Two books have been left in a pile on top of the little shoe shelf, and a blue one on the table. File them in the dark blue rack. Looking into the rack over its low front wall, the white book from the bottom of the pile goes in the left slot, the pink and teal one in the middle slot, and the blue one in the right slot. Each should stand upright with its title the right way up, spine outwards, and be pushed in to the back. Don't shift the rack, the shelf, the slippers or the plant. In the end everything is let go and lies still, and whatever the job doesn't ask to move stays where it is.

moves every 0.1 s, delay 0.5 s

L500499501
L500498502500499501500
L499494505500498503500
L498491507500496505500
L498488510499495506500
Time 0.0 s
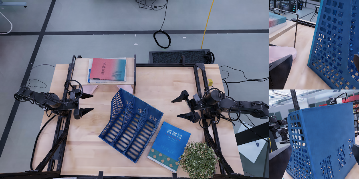C565 R543706318403491479477519596080 L435714332597518516519478404080

L499486512499494507500
L500484513499493508500
L502481514498492509500
L503480516497491510500
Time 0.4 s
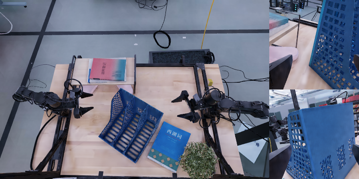C565 R543706318403491479477519596080 L434713333596520517522479405080

L505480518496490511500
L507480519496489511500
L510480522495488512500
L512482523494487512500
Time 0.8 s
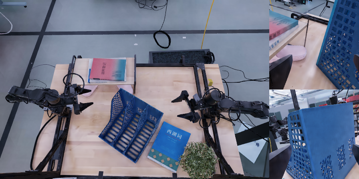C565 R543706318403491479477519596080 L434707338592530526532480408080

L514484526493486513500
L516486529492486513500
L517490533491485512500
L518494535491485512500
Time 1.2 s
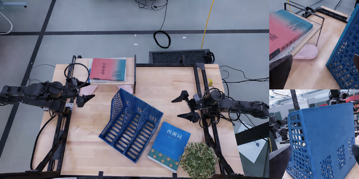C565 R543706318403491479477519596080 L436699346581545537549482415080

L517498539490485512500
L515501542489484511500
L513506544489484510500
L511510545489484510500
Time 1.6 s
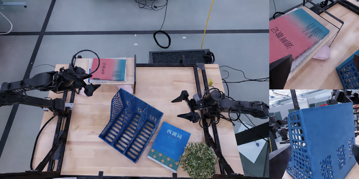C565 R543706318403491479477519596080 L443693356563563545567485428080

L508514546488484509500
L504517546488484508500
L501520545489485507500
L497521543489486507500
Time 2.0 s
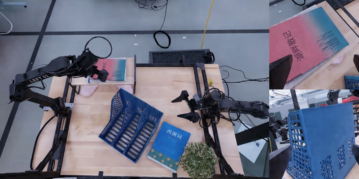C565 R543706318403491479477519596080 L450694372540579546584489446080

L494522540490486506500
L492523536490487505500
L491522532491488504500
L491520527492490503500
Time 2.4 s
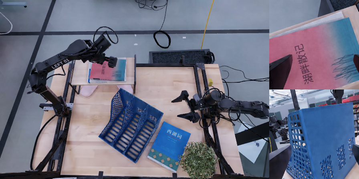C565 R543706318403491478477519596080 L453700391520590540595493468080

L491518522494491503500
L492514517495493503500
L494510512496495502500
L496506507498497501500
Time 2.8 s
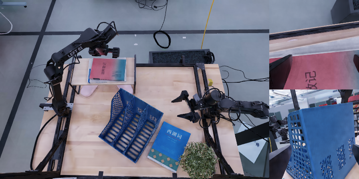C565 R543706318403491478477519596080 L450709406505595529599499488080

L498503503
hold
hold
hold
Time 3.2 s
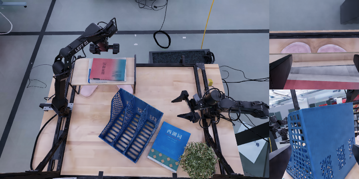C565 R543706318403491478477519596080 L447716415497598521600503500080

hold
L497504496499503500500
L494506492500505500500
L492508489500505500500
L491508490500505500500
L494506492500504500500
L496502490500500500500
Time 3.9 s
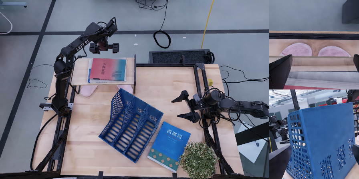C565 R543706318403491478477519596080 L446717416497598520600503501080

L496500488500496500500
L496501484499495500500
L496501484499495500500
L496501484499495500500
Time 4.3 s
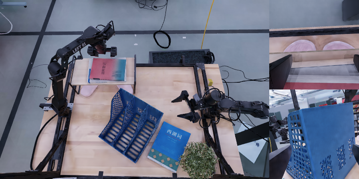C565 R543706318403491478477519596080 L443720412498598520600503494080

L497500484500495500500
L498500488500496500500
L498501488500495500500
L497501486500493500500
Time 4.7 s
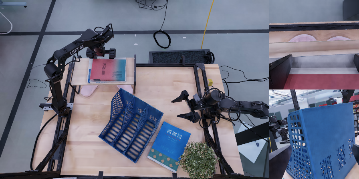C565 R543706318403491478477519596080 L441720408498598520600502499080

L497501484499492500500
L497501484499492501500
L498501487500494500500
L498501486500494500500
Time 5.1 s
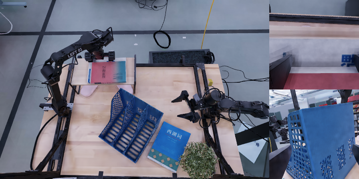C565 R543706318403491478477519596080 L440719402496598521600503506080

L498501485499493500500
L499500484499493500500
L499500485499493500500
L499501487500494500500
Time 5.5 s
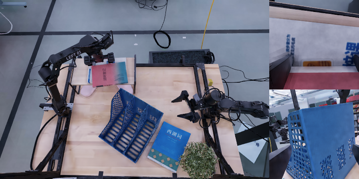C565 R543706318403491478477519596080 L439719397494598520599502516080

L499481495500497500470
L500461502500499501470
L500469502500500500481
L499490500
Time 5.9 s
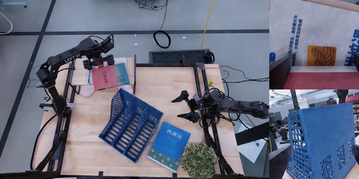C565 R543706318403491478477519596080 L439719392493598520597502526080

hold
hold
hold
L502500499
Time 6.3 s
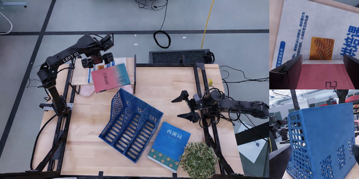C565 R543706318403491478477519596080 L438710390491598520596503529052

L506500498504500499500
L511500494508500496500
L517501490512501494500
L521500487514500491500
L524500482516500488500
L525499478517499485500
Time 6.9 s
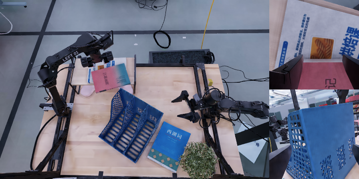C565 R543706318403491478477519596080 L439709390491598520596503529050

L524498474517499482500
L522496471515499479500
L520495468513499476500
L516495466511499475500
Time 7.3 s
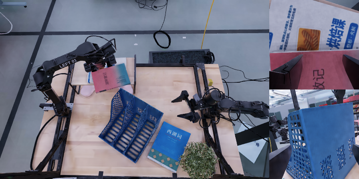C565 R543706318403491478477519596080 L446710385501593536595488528050

L511496466509499474500
L506496468506499475500
L502497470503499477500
L500497474501500479500
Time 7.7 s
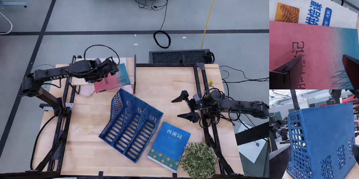C565 R543706318403491478477519596080 L455709374524580556588458523050

L498499479500500482500
L497499485500500486500
L498499491499500492500
L499500496499500497500
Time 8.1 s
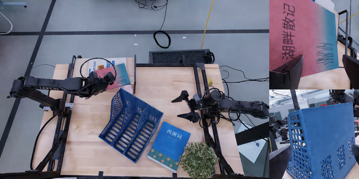C565 R543706318403491478477519596080 L459707361548560564567428517050

hold
hold
hold
hold
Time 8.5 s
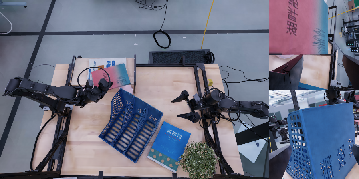C565 R543706318403491478477519596080 L459706353560548564549415517050

L500502496503498494500
L500506491506497488500
L500505493505498491500
L498507495504498493500
L496510496504497491500
L495511496504496490500
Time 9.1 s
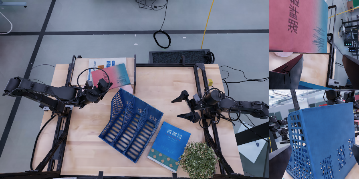C565 R543706318403491478477519596080 L458706352561546564547414517050

L494510497503496491500
L493511497503496492500
L492512497504496492500
L494508497503497494500
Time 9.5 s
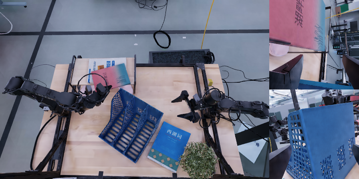C565 R543706318403491478477519596080 L458709350564533569535407513050

L493508497502497494500
L491509498501496493500
L489510498502496493500
L490510498502496493500
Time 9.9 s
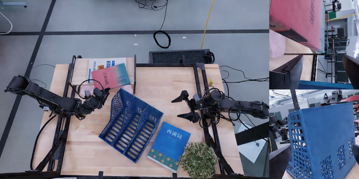C565 R543706318403491478477519596080 L455713349564521574521403510050

L492506504501496495500
L494502511500495498500
L496500514500495501500
L497500510500496500500
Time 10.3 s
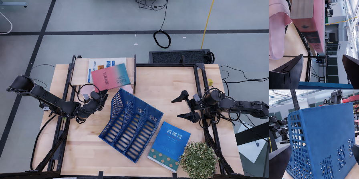C565 R543706318403491478477519596080 L452716348562513578512401507050

L497499509500497499500
L497500509500497500500
L497500510500496501500
L498500508
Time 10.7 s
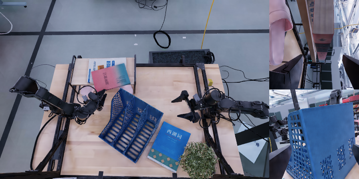C565 R543706318403491478477519596080 L449718350557509582506400506050

L498500507500498500500
L498500505
L498500505500498500485
L498500505500498500485
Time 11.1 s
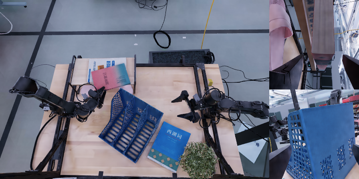C565 R543706318403491478477519596080 L448718354553509584506400507050

L498500505500498500491
L499500505
L499500504500498500500
L499501504
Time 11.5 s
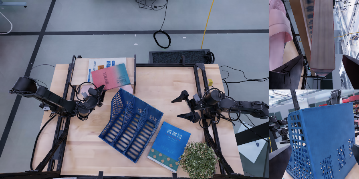C565 R543706318403491478477519596080 L447718357551509586506400507048

L499500503
L499500504500499500500
L499500504500498500500
L498500504
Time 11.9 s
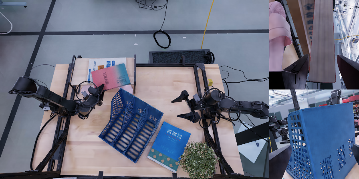C565 R543706318403491478477519596080 L446718359548509587506400507036

L499500502
L500497501500500500464
L500493500500500500464
L501495500500500500477
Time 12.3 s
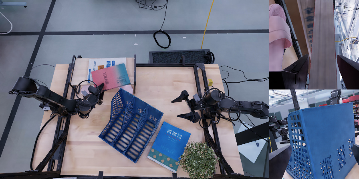C565 R543706318403491478477519596080 L446718361547509588506400507036

L501498500500500500483
L500500500500500500483
L500500499500500500483
L502493498
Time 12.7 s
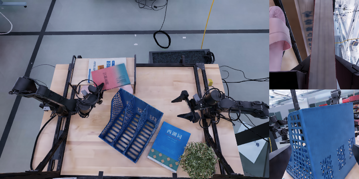C565 R543706318403491478477519596080 L446717361545509589505400507020

L503487497
L506468493502501503490
L509451490504502505490
L509441488505503507490
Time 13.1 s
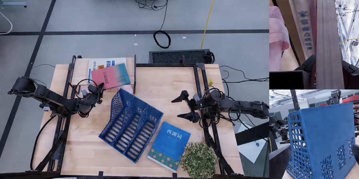C565 R543706318403491478477519596080 L446716361545509589505400507018

L508441488504504508490
L506442485504506510490
L506443482504507510490
L506447475505509512490
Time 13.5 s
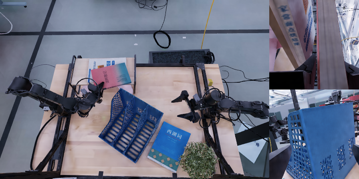C565 R543706318403491478477519596080 L448708360546509588508400506017

L506450470506511513490
L503471481504507508490
L501489494501503502490
hold
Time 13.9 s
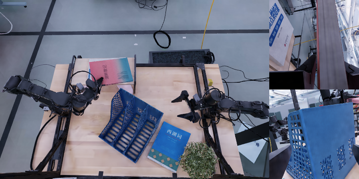C565 R543706318403491478477519596080 L451685354551509586521402498017

hold
hold
hold
L502488484503505506490
